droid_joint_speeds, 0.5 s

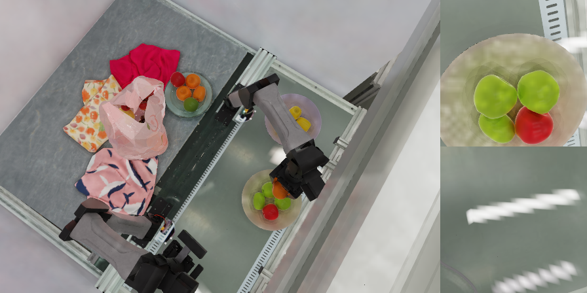R joints 2 63 72 -84 4 -82, 193 -352 202, 25 -5 -97, 96 -10 26, 74. L joints -29 110 116 -86 0 -106, 331 70 197, 15 -9 -98, 96 -23 17, 58. Camera 170 -58 1053, -10 16 -98, 84 55 0

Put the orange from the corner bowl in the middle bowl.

[0.00, 0.00, 0.00, 0.00, 0.00, 0.00, 0.00, 0.16, 0.20, -0.07, 0.07, -0.01, 0.09, 0.32]
